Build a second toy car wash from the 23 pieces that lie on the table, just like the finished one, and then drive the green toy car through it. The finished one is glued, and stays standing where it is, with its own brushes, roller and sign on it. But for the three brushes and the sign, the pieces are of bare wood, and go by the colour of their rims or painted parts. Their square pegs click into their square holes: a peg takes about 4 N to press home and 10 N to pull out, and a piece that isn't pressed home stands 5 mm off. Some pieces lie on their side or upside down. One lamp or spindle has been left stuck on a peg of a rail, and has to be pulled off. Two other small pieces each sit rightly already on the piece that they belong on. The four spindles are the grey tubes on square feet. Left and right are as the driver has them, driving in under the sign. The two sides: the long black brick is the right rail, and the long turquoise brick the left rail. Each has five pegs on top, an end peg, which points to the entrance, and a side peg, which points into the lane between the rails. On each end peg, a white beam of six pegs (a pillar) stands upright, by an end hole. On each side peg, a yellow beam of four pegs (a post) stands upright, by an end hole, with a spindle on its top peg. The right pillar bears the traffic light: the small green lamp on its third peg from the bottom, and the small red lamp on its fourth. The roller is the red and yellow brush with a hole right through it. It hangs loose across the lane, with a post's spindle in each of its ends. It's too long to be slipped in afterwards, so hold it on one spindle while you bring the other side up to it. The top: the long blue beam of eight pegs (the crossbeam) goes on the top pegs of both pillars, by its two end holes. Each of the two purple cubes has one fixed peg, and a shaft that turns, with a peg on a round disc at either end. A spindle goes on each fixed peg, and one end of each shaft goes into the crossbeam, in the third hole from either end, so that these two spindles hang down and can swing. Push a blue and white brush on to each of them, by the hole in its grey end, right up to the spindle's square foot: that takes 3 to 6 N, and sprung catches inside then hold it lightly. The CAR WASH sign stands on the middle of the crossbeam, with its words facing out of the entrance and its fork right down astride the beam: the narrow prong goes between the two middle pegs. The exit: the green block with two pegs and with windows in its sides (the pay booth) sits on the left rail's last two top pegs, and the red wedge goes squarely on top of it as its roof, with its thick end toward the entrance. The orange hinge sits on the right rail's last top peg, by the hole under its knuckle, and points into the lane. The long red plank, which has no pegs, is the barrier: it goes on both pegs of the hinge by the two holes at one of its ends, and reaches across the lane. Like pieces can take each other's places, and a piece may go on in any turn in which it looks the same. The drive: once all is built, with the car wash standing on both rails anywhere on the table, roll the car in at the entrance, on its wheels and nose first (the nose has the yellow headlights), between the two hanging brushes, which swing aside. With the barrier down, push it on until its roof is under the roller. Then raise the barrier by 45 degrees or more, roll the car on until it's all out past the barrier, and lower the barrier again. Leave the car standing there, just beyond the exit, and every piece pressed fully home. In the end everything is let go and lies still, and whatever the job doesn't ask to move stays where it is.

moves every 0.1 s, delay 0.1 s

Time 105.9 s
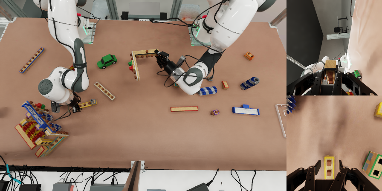C571 R389732310499600501470499595058e409603409 L518687390435495575489599497032e606597397

R501507497
R501508497
R501506497
R501504498
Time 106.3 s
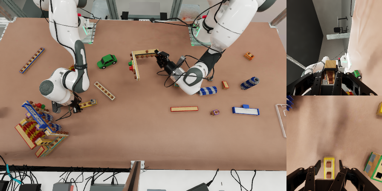C571 R389734310499600501470499595058e409604408 L518687390435495575489599497032e606597397

R500502498
R501500498
R501500498
R501499498
hold
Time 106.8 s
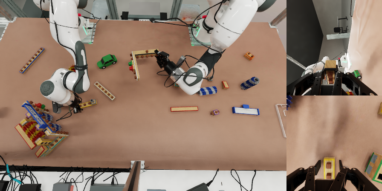C571 R389735310499600501470499595058e409604408 L518687390435495575489599497032e606597397

hold
hold
hold
hold
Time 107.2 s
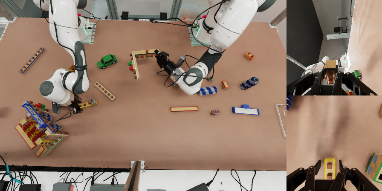C571 R389735309500600501470499595058e409604407 L518687390435495575489599497032e606597397

hold
R501500501500500499460
R500500501500500499460
R500500501500500500460
R500499501500500500460
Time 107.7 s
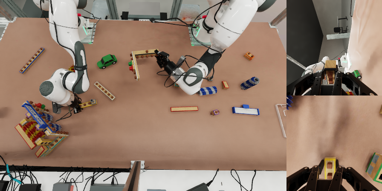C571 R389735309500600501470499595032e409604407 L518687390435495575489599497032e606597397

R500499501500500500469
R500499501500500500469
R500499501500500500469
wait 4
R500484501500501500490 L489501499502494496490
R501469502501502500490 L479503499504488492490
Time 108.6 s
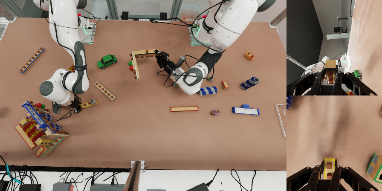C571 R389735309500600501470499595032e408603408 L518687390434495575489599497032e606596398

R501466502 L478502499505487491490
R509459510504505500490 L476499502507487490490
R517457518506508500490 L476497501508487490490
R523456524508511501490 L475496499509486490490
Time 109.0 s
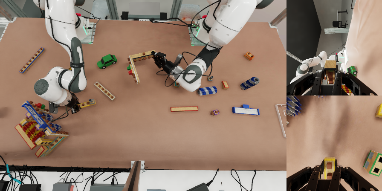C571 R390726309502600501473499596032e408600410 L511690389425498566497600499032e605594400

R518466521506509501490 L481496500507489492490
R520468523506509502490 L481496500508489493490
R520469526507510502490 L479497499509488492490
R522467530508511502490 L475497498510486492490
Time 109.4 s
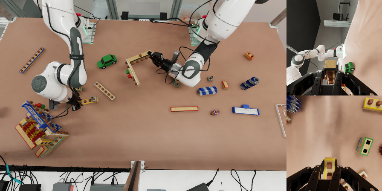C571 R398716312504600506481495598032e408595415 L506690389418501557504600504032e604591403

R517472526506509502490 L480497499508489493490
R521474528506509502490 L480496500509489493490
R523476531507510502490 L479496498510488493490
R528476535508512503490 L475496497511486493490
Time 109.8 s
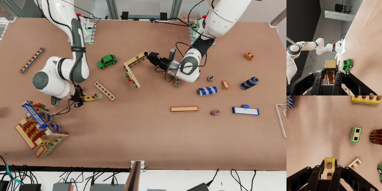C571 R406709318505599511489490599032e409592419 L500692388412503547509599511032e603589406

R521480529507509503490 L480496499509489494490
R523480530506509503490 L480496500509489495490
R524481531507510503490 L479496498510488495490
R528480534508512503490 L476496497511486494490
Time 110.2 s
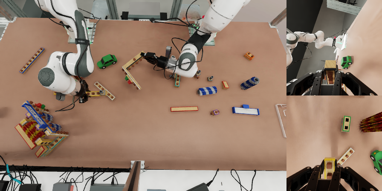C571 R415705324506599516498484599032e410589423 L494693388407505537512597518032e601587408

R521483529506510503490 L480495498509489495490
R523482529506509504490e496486516 L480495499509489495490
R524481530506510504490 L479494498510488496490
R529479534508511504490 L476495497511486496490
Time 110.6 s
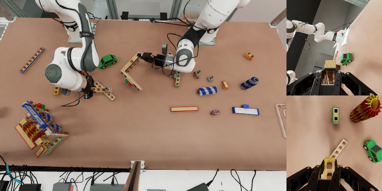C571 R423701331507598521507479598032e410587427 L489694387404508526515595526032e600585411

R523482528506509503490 L480494499510489497490
R524482528506509504490 L479494499510489497490
R526482529507510504490 L478494497511488497490
R530480532508511505490 L476494495512486497490
